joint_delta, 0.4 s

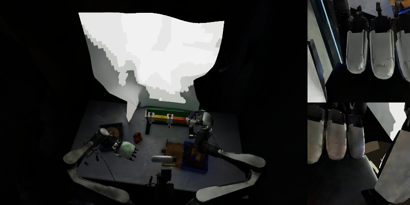R joints -26 -49 42 82 74 -74, 504 -221 245, 77 63 -5, -63 77 -3, 59, tips 42 114 71, 46 29 79, 26 76 7, 41 75 -7, 54 72 -21. L joints 36 -49 73 103 -79 17, 299 210 98, -48 20 -85, -32 -95 -5, 31, tips 46 -98 67, 45 -41 71, 25 -71 7, 30 -78 -17, 50 -69 -22. Camera -93 22 1288, 56 0 -83, -2 -100 -2

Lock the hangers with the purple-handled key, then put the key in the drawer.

R592524502425379432475t501492499i501508499 L500500500500500500506i500500500r500500500
